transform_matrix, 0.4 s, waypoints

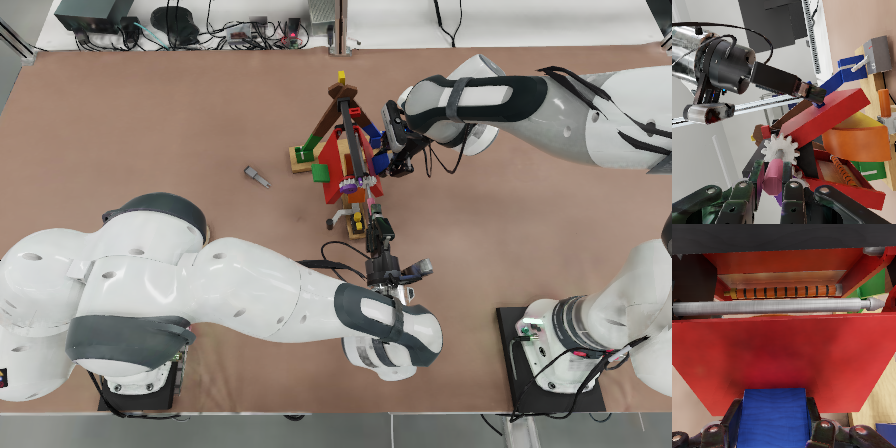R 405 -93 159, -7 49 -87, 98 18 3, 51. L 246 -61 222, 99 10 5, 3 19 -98, 16. Camera -53 19 934, 35 1 -94, 0 -100 -1
right matrix: -0.170 0.983 -0.068 0.405 0.852 0.181 0.491 -0.093 0.495 0.026 -0.868 0.159; gripper: 0.051
left matrix: 0.106 0.029 0.994 0.246 -0.977 0.187 0.099 -0.061 -0.183 -0.982 0.049 0.222; gripper: 0.016

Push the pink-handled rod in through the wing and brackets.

right matrix: -0.167 0.984 -0.068 0.405 0.853 0.179 0.490 -0.093 0.494 0.024 -0.869 0.160; gripper: 0.011
left matrix: 0.108 0.019 0.994 0.253 -0.977 0.187 0.103 -0.060 -0.184 -0.982 0.039 0.223; gripper: 0.000
